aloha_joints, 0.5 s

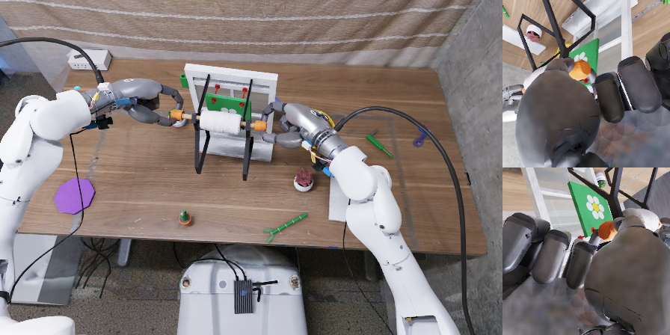R joints -59 -38 -2 -139 -15 -30 34, 509 -66 304, 13 79 -60, -99 16 -1, 21, tips -34 -150 231, -31 -178 232, -14 -149 135, 6 -152 126, 27 -155 120. L joints 37 55 7 -118 8 8 -50, 541 150 305, -6 -51 -86, 100 -8 -2, 22, tips -39 151 230, -40 180 230, -9 138 133, 10 140 129, 36 142 125. Camera 72 -47 947, 45 1 -89, 2 -100 0
[0.641, 0.952, 0.126, -2.063, 0.142, 0.145, -0.876, 0.23, -0.039, 0.151, 0.230, -0.040, 0.180, 0.230, -0.009, 0.138, 0.133, 0.010, 0.140, 0.129, 0.036, 0.142, 0.125, -1.026, -0.656, -0.043, -2.427, -0.265, -0.518, 0.588, 0.23, -0.034, -0.150, 0.231, -0.031, -0.178, 0.232, -0.014, -0.149, 0.135, 0.006, -0.152, 0.126, 0.027, -0.155, 0.120]

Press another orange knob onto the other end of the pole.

[0.628, 0.935, 0.154, -2.087, 0.156, 0.174, -0.877, 0.00, -0.039, 0.151, 0.230, -0.040, 0.180, 0.230, -0.009, 0.138, 0.133, 0.010, 0.140, 0.129, 0.036, 0.142, 0.125, -1.023, -0.654, -0.050, -2.427, -0.265, -0.522, 0.588, 0.00, -0.034, -0.150, 0.231, -0.031, -0.178, 0.232, -0.014, -0.149, 0.134, 0.006, -0.152, 0.126, 0.027, -0.155, 0.120]
